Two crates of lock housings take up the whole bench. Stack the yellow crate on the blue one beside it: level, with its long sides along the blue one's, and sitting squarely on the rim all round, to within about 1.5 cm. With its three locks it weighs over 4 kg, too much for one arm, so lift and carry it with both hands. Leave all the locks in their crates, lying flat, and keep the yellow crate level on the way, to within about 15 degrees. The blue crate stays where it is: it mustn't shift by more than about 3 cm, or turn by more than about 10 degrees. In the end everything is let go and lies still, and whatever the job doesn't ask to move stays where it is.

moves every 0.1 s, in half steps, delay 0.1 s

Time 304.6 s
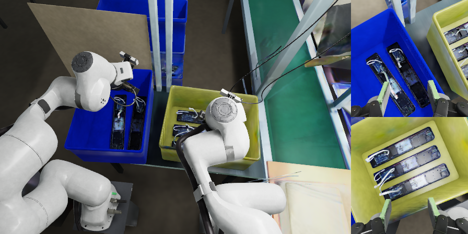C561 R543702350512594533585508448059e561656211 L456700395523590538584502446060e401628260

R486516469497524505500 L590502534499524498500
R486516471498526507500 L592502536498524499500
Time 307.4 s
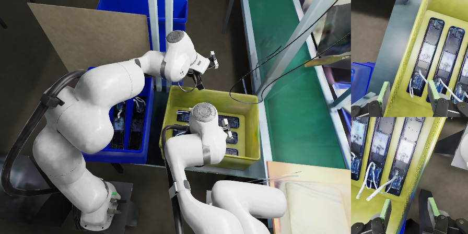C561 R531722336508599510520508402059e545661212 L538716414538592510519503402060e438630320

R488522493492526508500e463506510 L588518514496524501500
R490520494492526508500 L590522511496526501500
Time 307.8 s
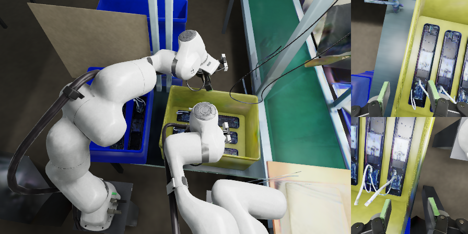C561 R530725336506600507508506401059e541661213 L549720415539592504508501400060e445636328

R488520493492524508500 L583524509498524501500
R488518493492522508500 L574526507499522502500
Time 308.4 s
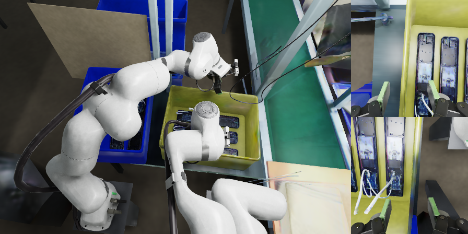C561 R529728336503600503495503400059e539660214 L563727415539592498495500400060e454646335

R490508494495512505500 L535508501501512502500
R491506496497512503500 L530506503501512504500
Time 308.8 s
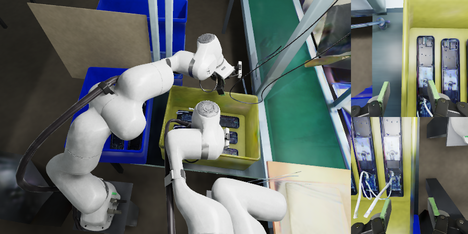C561 R529729336502600502491502400059e537660215 L567729415538592497490500400060e456649337

R490504494497510505500 L525504500501510502500
R491504496497510505500 L520502499501508502500
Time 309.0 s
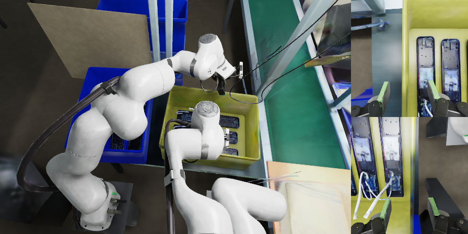C561 R529729336502600502489502401059e537660215 L568730415539592496489500401060e457650337

R493502496497508503500 L516500500501508502500
R493502496497506503500e480514501 L511496501501506502500
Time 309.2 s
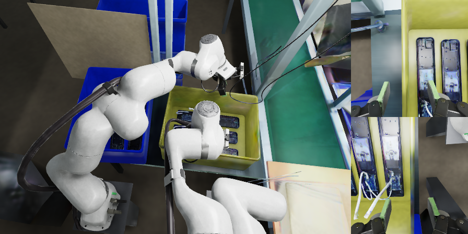C561 R529729336501600502488502401059e536660215 L569731415539592496488500401060e458651338

R492502494497506503500 L508494500
R493502496 L506494500
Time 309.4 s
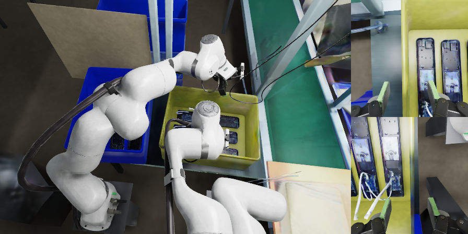C561 R528730335501600501487501401059e536661216 L569731415539592496488500401060e458652338

R495498497 L506494498
R496496499 L504496501
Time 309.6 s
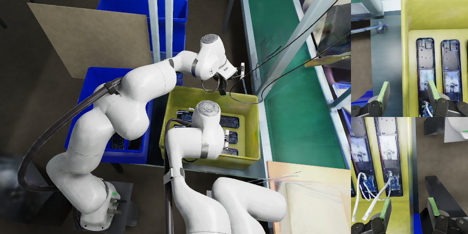C561 R528730335500600500486500401059e535661216 L569730415538592495487500401060e458652338

R496494499 L504498501
R496494501
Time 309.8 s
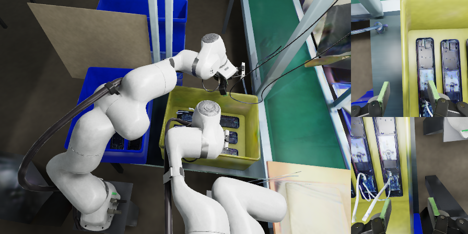C561 R528730335500600500486500401059e534662216 L570730415538592495486500401060e458652338

R498496501
hold
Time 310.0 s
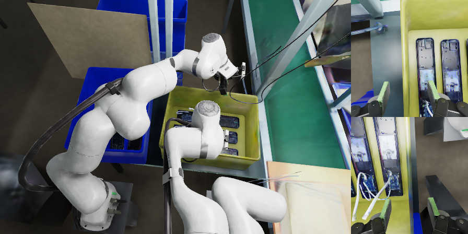C561 R528730335500600500486500401059e534662216 L570730415538593495486500401060e459653339

hold
hold
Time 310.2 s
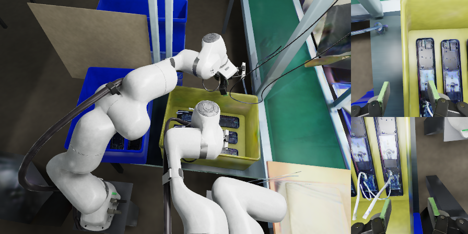C561 R528730335500600500486500401059e534663215 L570730415538593495486500401060e459653339

hold
R501532502 L498528501
R501560504 L499558502
R504582507 L499580504
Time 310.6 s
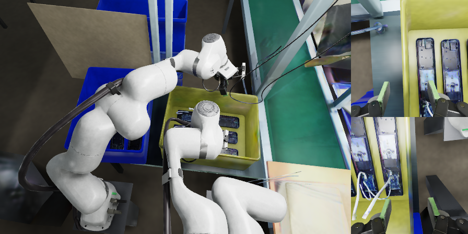C561 R527732335500600500485500401059e533663216 L570732415537593494485500401060e459654339

R509588510 L502586506
R511586510 L502582506
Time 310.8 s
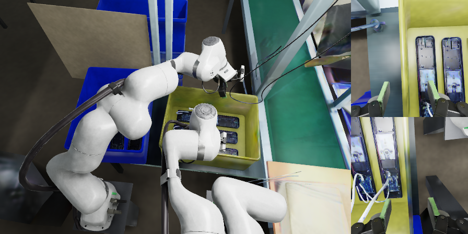C561 R527738335501600500484500401059e532663216 L570739415536593494485499401060e460656340

R510560508502496501460 L501554504501498498460
R508538506501496502460e504482509 L501528502501498498460
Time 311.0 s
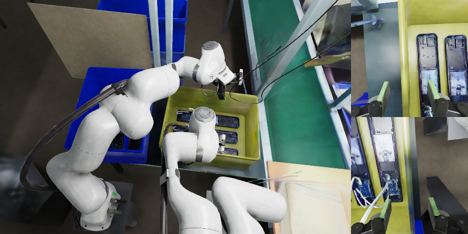C561 R527743335501600499483500401056e532662217 L570745416536593493485499401058e461658341

R505520505502494501460e506486507 L500506500503498497460
R506512507502494501460 L501496502503498497460
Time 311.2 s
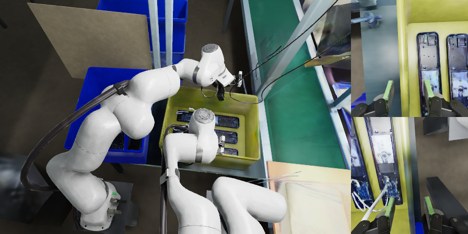C561 R527744335501600499483499401038e531662217 L570746416536593493485498401038e461659342

R506510507502494501461 L501496502503498497463
R506510507502494501470 L498496501503498497473
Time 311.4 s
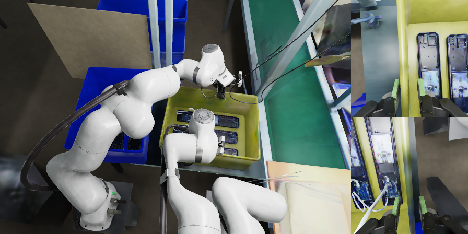C561 R527744336501600500483501401022e531662217 L570746415536593493485498401023e461659342

R506510498499494502478 L499496502503498497478
R506510498499494502478 L499496502503498497478
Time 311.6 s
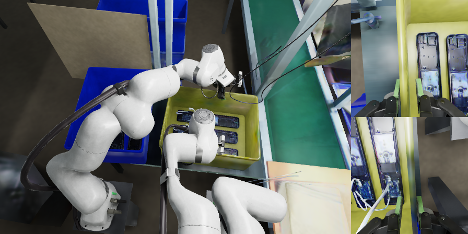C561 R527744336501600500483501401022e531662217 L570746415536593493485499401023e461658342

R506510498499494502478 L499496502503498497478
R506510498499494502490 L499496502
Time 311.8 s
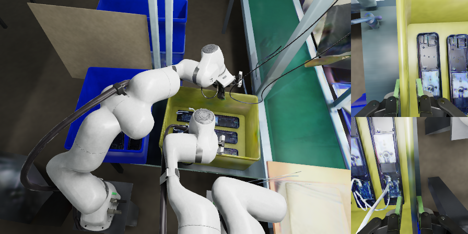C561 R527744336501600500483501401022e531662217 L570746415536593494485500401023e461658341

R506510498499494502490 L499496502
R506510498499494502490 L499496502
